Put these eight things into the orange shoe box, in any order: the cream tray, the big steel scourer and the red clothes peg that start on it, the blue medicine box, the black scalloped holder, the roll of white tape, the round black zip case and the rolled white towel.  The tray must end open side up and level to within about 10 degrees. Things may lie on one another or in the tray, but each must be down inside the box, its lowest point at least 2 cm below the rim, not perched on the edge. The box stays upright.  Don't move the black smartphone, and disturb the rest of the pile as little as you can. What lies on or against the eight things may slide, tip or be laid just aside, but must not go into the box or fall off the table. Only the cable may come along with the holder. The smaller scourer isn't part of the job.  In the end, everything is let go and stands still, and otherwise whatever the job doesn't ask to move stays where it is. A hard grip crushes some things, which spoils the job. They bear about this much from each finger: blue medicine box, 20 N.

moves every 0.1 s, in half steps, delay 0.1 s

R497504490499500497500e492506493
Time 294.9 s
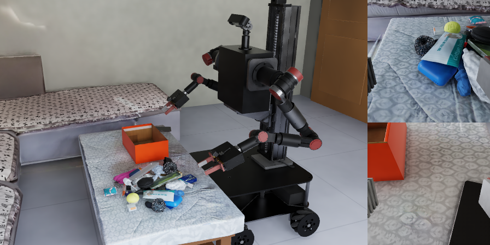C520 R461676793426561472465502594070e571657849 L514674599413536467465502594071e645662647

R493510463492496493500e471526474 L498494495
R487514427485492488500e445544453 L498494495
R485512392483486483500e418556435 L499496497
R486502368483478483500e394556419 L499496497
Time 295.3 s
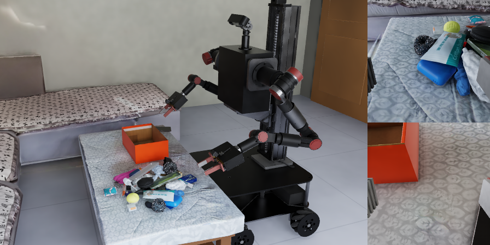C520 R459678783432564465462509592070e563663843 L514675599413536467466502594071e645662647

R489486355485472484500e385546414 L499496497
R498472358488468487500e381532414
R503464375491470490500e392516423
R506466404497474492500e413506437
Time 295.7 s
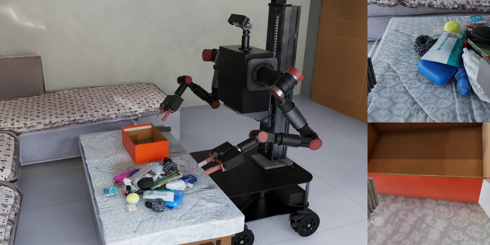C520 R458676755448567447446523581070e541671827 L514675599413536467465502594071e645662647

R505474442499484497500e445500458
R503488475498494499500e480500484
R503498493
hold
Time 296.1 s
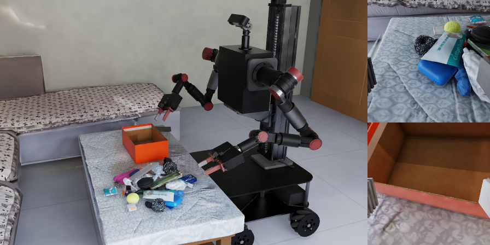C520 R458672745455567441439525575070e530672819 L514674599413536467465502594071e645662647

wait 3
R501500492500498500500e495500496
R504502472501490498500e487500489
R511506444499482497500e474498477
R516506418497474497500e467496468
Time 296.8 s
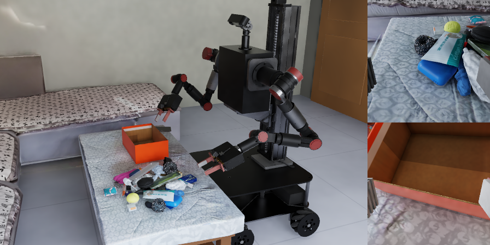C520 R460673740459568439436526572070e528671817 L514674599413536467465502594071e645662647

R524506398499466497500e456492458
R534504382500460500500e446488450
R541506374502456501500e441482446
R549508371504452501500e435474439
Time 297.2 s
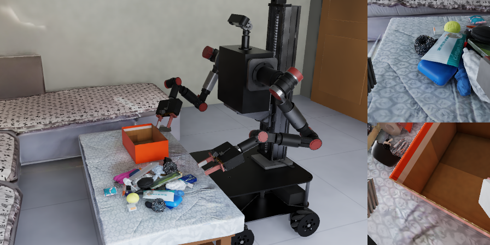C520 R466675718478568431419527553070e519669808 L514674599413536467465502594071e645662647

R553510377507450503500e432468436
R555514388511450504500e431460433
R551520400514452508500e432452436
R543528416517454511500e436446437
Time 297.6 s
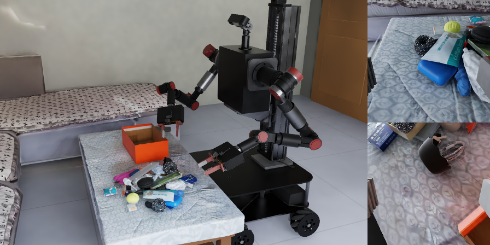C520 R477678693502573432405523522070e505662795 L514674599413536467465502594071e645662647

R529532434520458514500e440442439
R512532451522464515500e445438443
R496532464522470515500e451438449
R483530478520476516500e459440457
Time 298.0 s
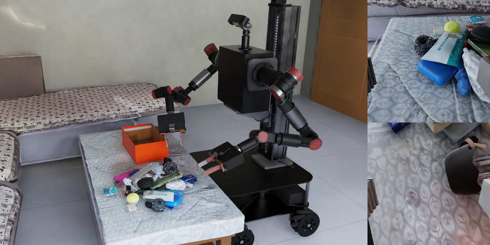C520 R482686681513583446401512495070e493650783 L514674599413536467465502594071e645662647

R470524489518482515500e467444462
R464518495518486515500e474448467
R465512497515490512500e479456471
R472506500510494508500e486468482
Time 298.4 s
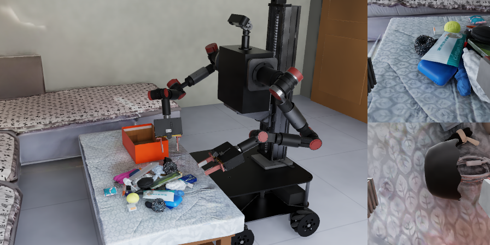C520 R476691679510591459401503484070e486640776 L514674599413536467465502594071e645662647

R482504502506498507500e493482491
R494500500e497494497
hold
hold
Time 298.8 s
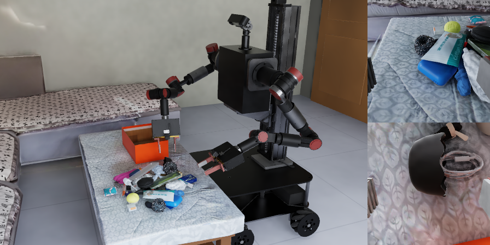C520 R473691679507593463402500482070e484636773 L514674599413536467465502594071e645662647

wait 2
R502510494500502500495
R504522489500504500495
R507526488498504499490
R505516493500502500492e523516491
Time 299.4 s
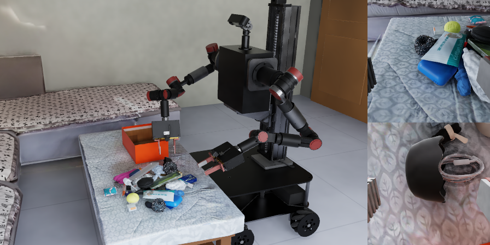C520 R473694677506592462401500483065e486636772 L514674599413536467465502594071e645662647

R505516493500502500495e527516487
R506522489501504498500
R504520491
R503518493
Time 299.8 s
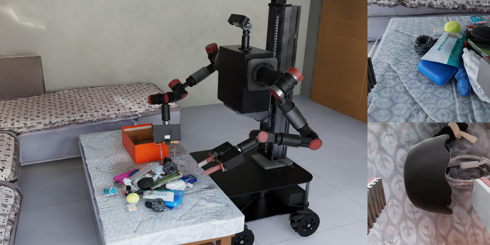C520 R474698675506593463401501486059e490639770 L514674599413536467465502594071e645662647

R503520493
R501520492e521510491
R501518492e523512490
R504512495498502499495
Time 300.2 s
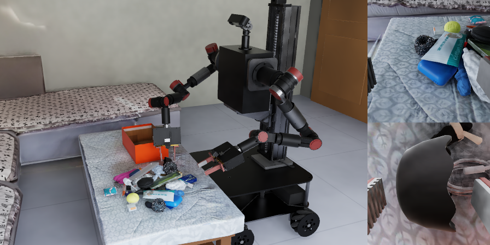C520 R474702674506593463401500486059e492639768 L514674599413536467465502594071e645662647

R503504499498500499495
R500500500500500500489
R498500499500500500489
R500500500500500500489
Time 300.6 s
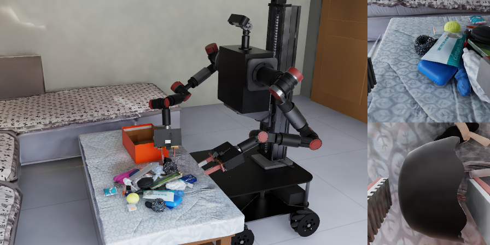C520 R475703673506592462401501486049e494640768 L514674599413536467465502594071e645662647

R500500500500500500489
R500500500500500500489
R500500500500500500489
R500500500500500500489
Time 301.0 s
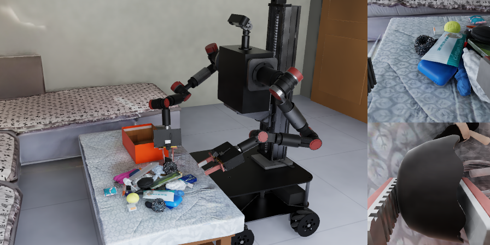C520 R475703674506592462401501486035e494640768 L514674599413536467465502594071e645662647

R500500500500500500489
R500500500500500500495
R500500500500500500495
R506490500500500500495
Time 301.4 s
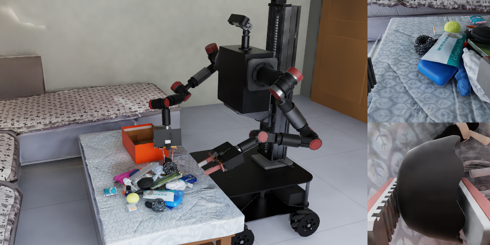C520 R475703674506592462401501486034e494640768 L514674599413536467465502594071e645662647

R512478502500500500505
R514474503
R512476502
R506486500
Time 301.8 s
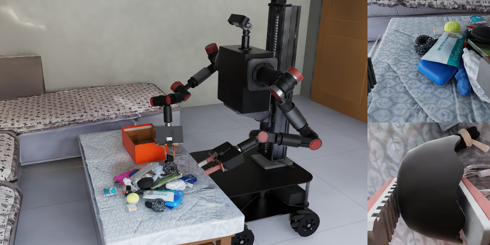C520 R477699674506592462401501486034e494641768 L514674599413536467465502594071e645662647

R503484499e511502493
R502476501e512502492
R504472500
R503472499
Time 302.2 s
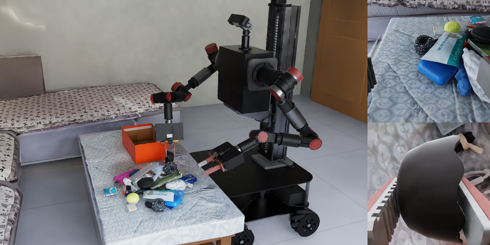C520 R477695674506592462401501486034e495641767 L514674599413536467465502594071e645662647

R502472501
R502476501
R500476500
R500474500e511496489
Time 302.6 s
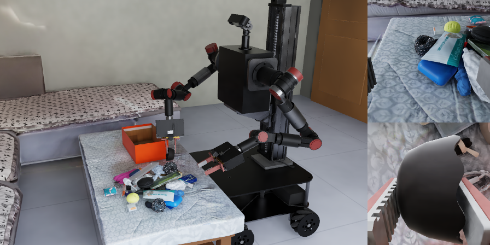C520 R478690674506593463401501486034e494640767 L514674599413536467465502594071e645662647

R500472500e514496486
R501472498
R501472498
R500476500
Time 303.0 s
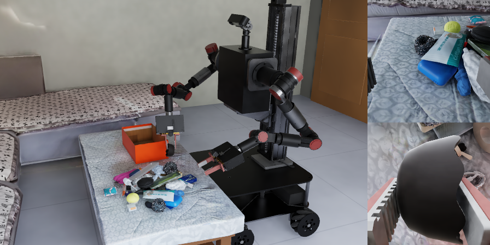C520 R478684674506593463401501486034e495638765 L514674599413536467465502594071e645662647

R500476500
R500472500e509492486
R500470500e512492485
R503472499
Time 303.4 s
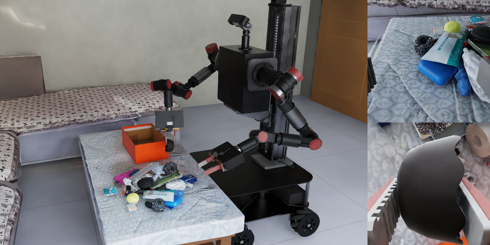C520 R478678674506592462401501486034e495636763 L514674599413536467465502594071e645662647

R501472498
R500474500
R500486500
Re508500495
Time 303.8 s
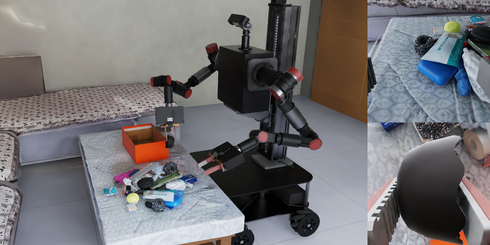C520 R478673674506593462401501486034e495634762 L514674599413536467465502594071e645662647

Re510502495
hold
hold
hold
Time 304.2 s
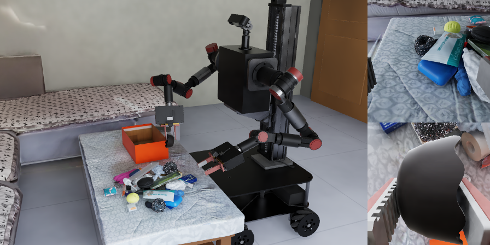C520 R478672674506592462401500486034e496634761 L514674599413536467465502594071e645662647

R486500508e497500501
R452500531503502503500e488500510
R408498563506504507500e474500522
R371498597508504507500e463500535
R355498627509506505500e457500546
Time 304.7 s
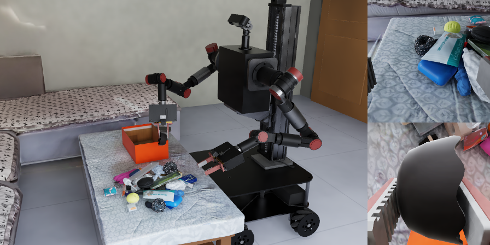C520 R465673683503594465401498487034e492634765 L514674599413536467465502594071e645662647

R350498653510508502500e452500552
R359498669511508500500e453496557
R378498674509508499500e456496560
R404498669508508497500e461496558
